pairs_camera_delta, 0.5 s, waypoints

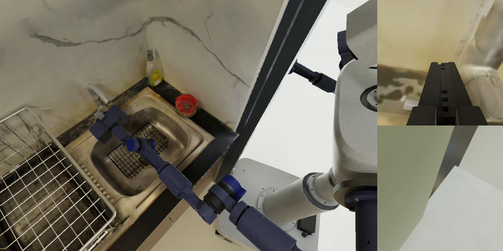R 230 -295 1078, -84 -11 52, 28 -92 26, 82. L -403 -54 878, -70 -44 56, 64 -74 22, 0. Camera 946, 0 -53 -85

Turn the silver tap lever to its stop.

L: position x=-2 y=+8 z=+7 rotation rx=+1.6 ry=+0.5 rz=-1.5
